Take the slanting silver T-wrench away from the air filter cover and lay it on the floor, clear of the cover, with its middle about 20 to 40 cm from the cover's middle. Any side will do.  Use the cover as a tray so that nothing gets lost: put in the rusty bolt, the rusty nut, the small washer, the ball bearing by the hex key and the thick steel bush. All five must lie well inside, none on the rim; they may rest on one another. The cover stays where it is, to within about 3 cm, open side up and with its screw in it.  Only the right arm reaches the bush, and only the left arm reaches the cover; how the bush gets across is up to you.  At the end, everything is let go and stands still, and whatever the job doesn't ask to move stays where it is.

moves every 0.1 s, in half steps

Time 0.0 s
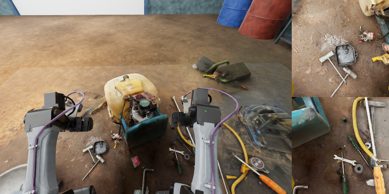C546 R549638341499588548600500503093 L421641336499589545600499504093

R505522495495492497500 L497520493494494499493
R510546490491484496500 L494540489487488495493
R515572485485474493491 L491562482481480492484
R518578481485466491491 L490566480481474492487
R511558486493466493494 L489556482485476495492
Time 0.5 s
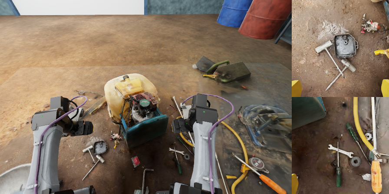C546 R552651339498593536599497512085 L421651333500594534599496512078

R511556486495462493493 L487554481485474495487
R511558486495460493494 L485554483485472495487
R509556487495464495500 L485552481487474495492
R509562487493462495493 L485556481485472495487
R511566488491460494493 L483560480483472495487
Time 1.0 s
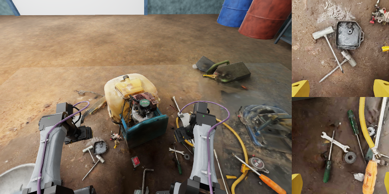C546 R555664335496596527595495531075 L420663330500597523596494526059

R511562488491464496500 L485556481483474495493
R513568486489462496494 L485560481481474494488
R515576487487462493494 L485566481479472494488
R515574485487466495500 L487562481479474494492
R518576483485464493494 L488562479479474494490
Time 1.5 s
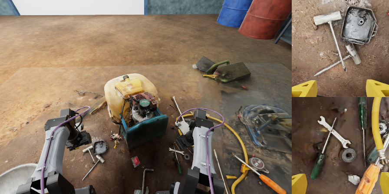C546 R557678332494598518587496550066 L418675326502599510591494540044

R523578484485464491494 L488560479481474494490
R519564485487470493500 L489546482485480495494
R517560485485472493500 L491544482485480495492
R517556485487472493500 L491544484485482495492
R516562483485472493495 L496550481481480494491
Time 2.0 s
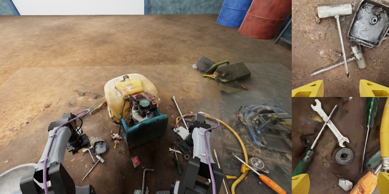C546 R560690331497599510577496564061 L416684324504600502586495551032

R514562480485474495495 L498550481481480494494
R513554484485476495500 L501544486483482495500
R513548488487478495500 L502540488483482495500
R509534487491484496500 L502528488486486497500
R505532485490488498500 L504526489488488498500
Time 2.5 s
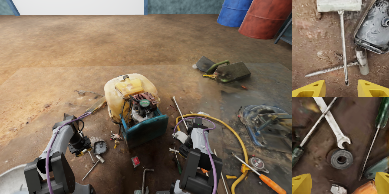C546 R563699330499600505568497573058 L416692324507600495581497558029

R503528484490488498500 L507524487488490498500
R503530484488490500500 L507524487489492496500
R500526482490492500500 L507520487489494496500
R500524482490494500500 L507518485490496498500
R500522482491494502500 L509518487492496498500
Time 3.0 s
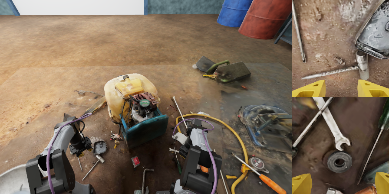C546 R564702330501600504565497576058 L416695324507600494579498561029

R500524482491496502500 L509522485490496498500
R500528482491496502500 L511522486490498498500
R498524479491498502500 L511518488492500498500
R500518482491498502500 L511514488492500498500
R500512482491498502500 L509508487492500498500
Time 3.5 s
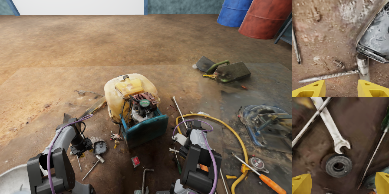C546 R564705331502600504565496576058 L417697324507600494578498562029

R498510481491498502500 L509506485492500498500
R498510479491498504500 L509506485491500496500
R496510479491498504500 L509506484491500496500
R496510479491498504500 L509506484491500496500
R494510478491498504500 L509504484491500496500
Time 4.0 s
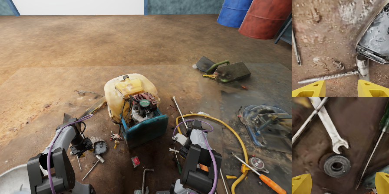C546 R564705331502600504564496576058 L417697324507600494578498563029

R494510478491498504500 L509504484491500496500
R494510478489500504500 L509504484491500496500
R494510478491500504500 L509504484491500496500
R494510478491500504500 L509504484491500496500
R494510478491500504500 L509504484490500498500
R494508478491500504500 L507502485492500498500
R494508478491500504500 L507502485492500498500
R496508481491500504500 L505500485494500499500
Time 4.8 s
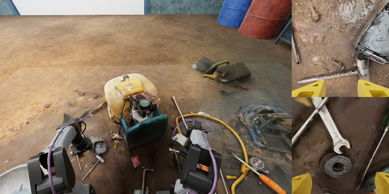C546 R564706330502600504564496576058 L417698324507599493578499563029

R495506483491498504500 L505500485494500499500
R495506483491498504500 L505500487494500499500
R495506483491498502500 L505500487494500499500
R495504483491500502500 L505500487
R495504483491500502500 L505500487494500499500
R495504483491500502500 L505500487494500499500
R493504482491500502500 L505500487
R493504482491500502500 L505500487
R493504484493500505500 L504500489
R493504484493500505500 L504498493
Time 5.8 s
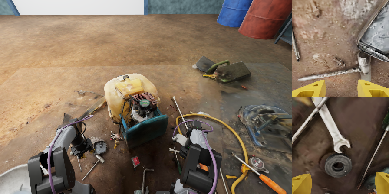C546 R565706330502600503564496577058 L417698323508599491578499563029

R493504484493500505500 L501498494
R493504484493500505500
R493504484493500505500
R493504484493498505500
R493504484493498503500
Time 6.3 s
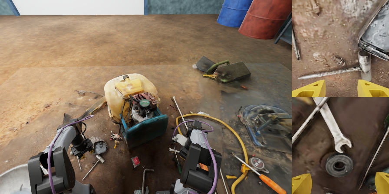C546 R564706330501600502564497576058 L418698322508599490578500563029

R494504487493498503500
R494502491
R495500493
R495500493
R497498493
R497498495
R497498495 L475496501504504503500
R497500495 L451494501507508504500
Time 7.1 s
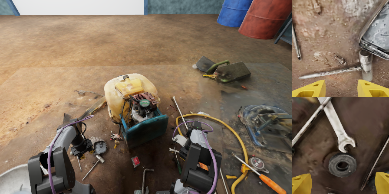C546 R564707329501600501564499577058 L417698322508599490578500562029

R497498495 L424490501511512506500
R497498495 L405488504514516511500
R497498495 L422488513514518511500
R497498495 L424486522518520512495
R497498495 L421486527520520512504
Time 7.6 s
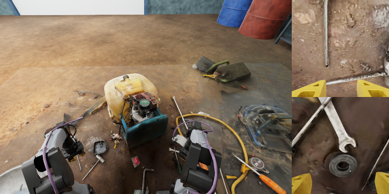C546 R564707329501600501564499577058 L406697319506599492581500559027

R497498495 L417488526520518512500
L417490528520516514500
L437506530516514511500
L453518532514512511500
L467526532513508509500
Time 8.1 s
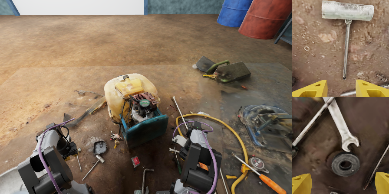C546 R564707328500600499564500577058 L396698319502600497584500554025

L476528530511506508500
L481530523509502506500
L484522521509502506500
L484518521509502506500
L486518522509502506500
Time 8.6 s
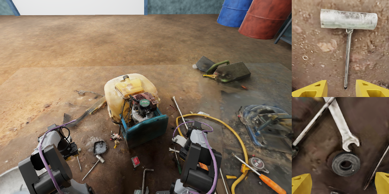C546 R564707328500600499564501577058 L395702320501600498584500554025

L486522522507500504500
L488524520507500504500
L490522520507500504500
L490514520507500504500
L488508522507502505500
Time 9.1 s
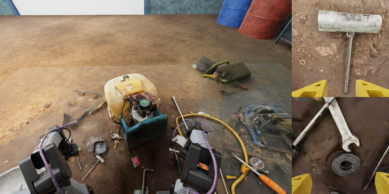C546 R564707328500600499564501577058 L395705320501600498584500553025

L488506522507502504500
L490506520507502504500
L490506520507500504500
L488504520507500504500
L490504520507500504500
L490504518507500504500
L490504520507500504500
L490504520507500504500
L490504518507500504500
L490504518507500504500
L490504518507500504500
R504508501 L491518525507502504500
R505516497 L490532529507504504500
R505516497 L493530525505502503500
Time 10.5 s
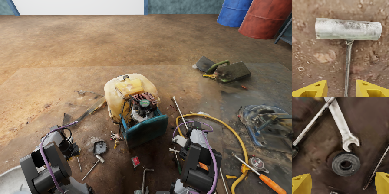C546 R564707328500600499563501577058 L395707322500600499585500553025

R507524497 L495530524505502503500
R507530495 L493524525507502504500
R507534495 L493526525507502504500
R507530497 L494520521505502503500
R506528499 L496518520505500503500
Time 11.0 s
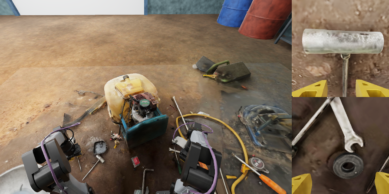C546 R564709327500600499563501577058 L395711324500600499586500551025

R508526502 L497518518505500503500
R506530499 L497522516
R506530499 L497524516
R506530499 L497520516
R506524499 L495514515505498503500
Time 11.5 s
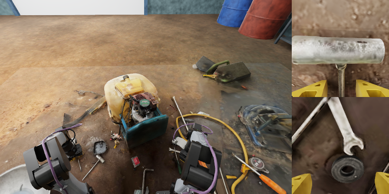C546 R565711327500600499563501577058 L396714324500600499586500551025

R506522499 L493508515505498503500
R504520499 L493506513
R504518499 L493506513
R502518498 L494506511
R502518498 L496506511
R502518498 L496506511
R502518498 L496506509
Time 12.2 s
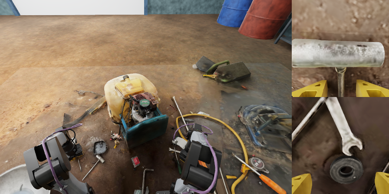C546 R565711327500600499563500577058 L396715325500600500586500552025

R502518498 L496506509
R502516498 L496506509
R504508501 L494506511
R504504503 L494506511
L496504509
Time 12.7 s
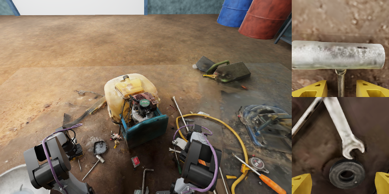C546 R565713327500600499564500577058 L395715325499600500586500552025

L496504509
L496504507
L496504507
L496504507
L496504509
L496504507
L496504507
L496504507
L496504507
R500506498 L496504507504500501490
R502512498 L496504507
R502516498 L495504507502500500490
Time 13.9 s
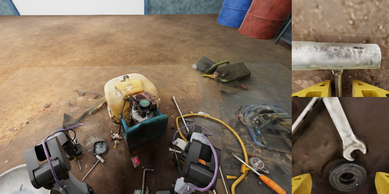C546 R565714326500600499564501577058 L396715325500600501586499552016

R502514500 L493504505502500502494
R501508504 L493504505502500502493
R501504504 L491504504502500502494
R501500504502498498460 L489504504502500502489
R502500502502498500460 L491504504502500502492
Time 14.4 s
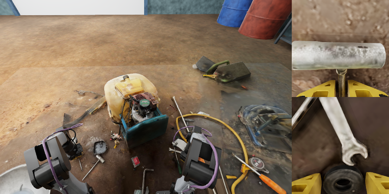C546 R566716326500600499564500577038 L396715326501600501586499551008

R500500500500498500462 L491504504502500502493
R500500500500498500464 L489504504502498502493
R500500500500498500464 L491504504
R500500500500500500464 L491504504
R498476498 L492490500
R497452493 L494476499
R492410490 L495454497
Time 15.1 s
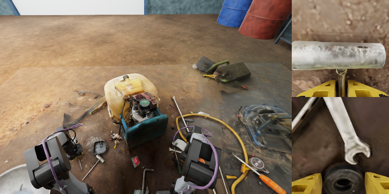C546 R565715326500600499564501577037 L396715325501600501586499551008

R489370492 L495432495
R477344493502498498490 L490404500502500502493
R457342481 L482384509
R432374462493494507490 L469402514
R418402453490490508490 L461428511500500502493
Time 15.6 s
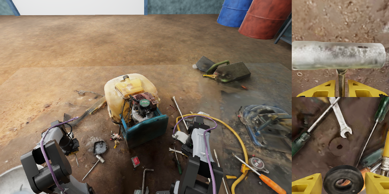C546 R563692328502600505561495579037 L395703327500600502586499551008

R412422450490490510490 L452450505
R434442463492494509490 L461468500
R435440469496496507490 L458484504495504497493
R430438472501496506490 L454490507495504497493
R414432471503492507490 L440488517
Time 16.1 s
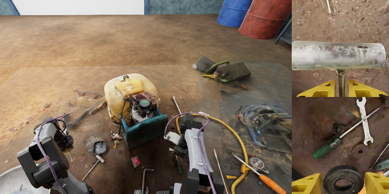C546 R548683322499600500552500586037 L386698330501600499585500552008

R434440475503496507490 L451488513
R435444469500498508490 L451486511
R431446466500498508490 L451488513498506498493
R418440463502494509490 L437488518
R435446469503498507490 L451490513
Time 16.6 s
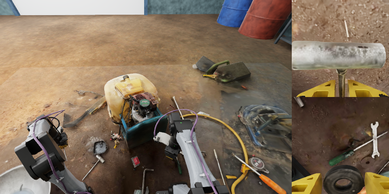C546 R536677319497600501544501590037 L378698334501600499585500552008

R438450463503500507490 L458490508
R433454458501498506490 L460488506
R419450454502494509490 L449488512
R440454462502500509490 L458492508
R443460460502502509490 L462494505498502498493
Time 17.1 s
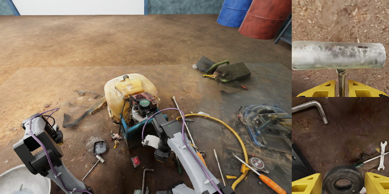C546 R521671314494600501535501594037 L369698337501600499586500552008

R438464455502500509490 L467496504
R423462448504496509490 L462496507
R443464458504500509490 L469496502
R447466459504504509490 L474500499
R441470456504502509490 L478506500
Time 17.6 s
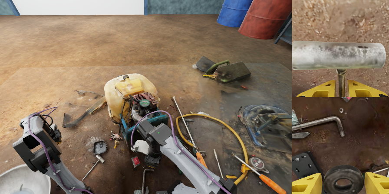C546 R508670307492600500528502596037 L365699339502600498586499551008

R427470449504496509490 L475510503
R446472465504500509490 L477508502
R443476470504504509490 L477510504
R435480469506502511490 L478512506
R433480468506498511490 L478512506
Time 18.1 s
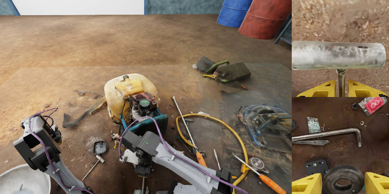C546 R499669298492600499521503598037 L365702339504600496586499551008

R432480474507500514490 L478518508504500503493
R429478478507502514490 L482524509
R429478478509500514490 L484530507
R431476478509498516490 L487532506
R440476484507500516490 L489534504
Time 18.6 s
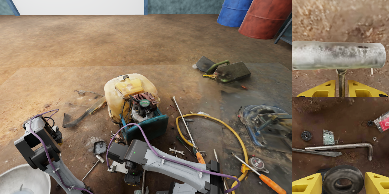C546 R487670290491600498513504599037 L364706340503600497586499551008

R443476487507502514490 L491534506
R454476495507504514490 L491526506
R461486502508502512490 L490524508
R467490510508502512490 L490522508
R469494510508502510490 L492522509
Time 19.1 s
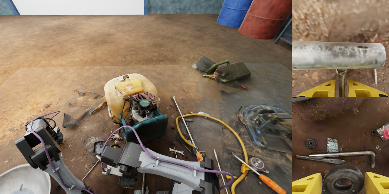C546 R482670288490599498512503599037 L364710340503600497586499551008

R473496511508502510490 L495522507
R477498512507500507490 L495520507
R481502513507500507490 L496520509
R483506513505500505490 L498520510
R486506509505498503490 L498518510
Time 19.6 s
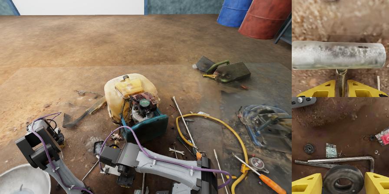C546 R480672289488599499512503599037 L364712340503600497586499551008

R488502510505498503490 L498514508
R490498508505500505490 L496510507
R493496507505500505490 L496508507
R493496507505500505490 L497508505
R495494507505500505490 L497508505
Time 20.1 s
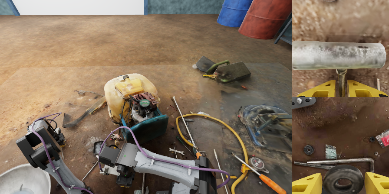C546 R479673289489599499512503599037 L364713340503600497586499551008

R495494507505500505490 L497508505
R495494507505500505490 L496508507
R495494507505500505490 L497508505
R495492507505500505490 L497506505
R495492507505500505490 L497504505
R495492507505500505490 L497504505
R495492507505500505490 L497504505
R495492507505500505490 L497504505
R495492507505500503490 L497504505
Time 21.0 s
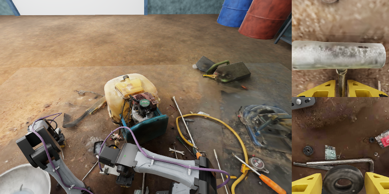C546 R479673290488599499512502599037 L364714340503600497586499551008

R495492505505500503490 L497502505
R497492504 L497500505
R496492501 L497498504
R496492501 L497498504
R496492501
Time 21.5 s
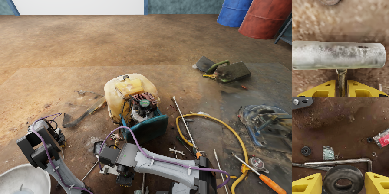C546 R479673290488599501512501599037 L364714341503600497586499551008

R496492499
R496492499
R496492499
R496492499
R496492499
R496492499
R491508502500502502490 L500498502500498502519
R487522504500504500490 L500498502500498502519
R481544504499506496490 L500498502500500502516
R479566504498508491490
